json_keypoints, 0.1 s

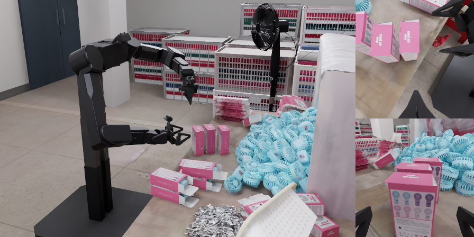R 405 38 131, 75 66 0, 66 -75 -1, 98. L 387 187 248, 29 -48 -83, -85 -53 1, 0. Camera 978 -1671 866, -32 88 -34, 94 34 0
{"right": {"points": [314.5, -41.4, 131.0, 366.1, 81.9, 131.3, 443.6, -6.7, 130.2]}, "left": {"points": [351.6, 244.8, 347.1, 378.1, 181.6, 248.0, 395.0, 192.3, 247.8]}}

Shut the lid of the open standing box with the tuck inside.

{"right": {"points": [307.3, -47.0, 139.4, 358.1, 77.1, 138.6, 437.1, -13.2, 138.7]}, "left": {"points": [352.5, 242.1, 350.2, 379.1, 179.0, 251.1, 396.1, 189.6, 250.9]}}
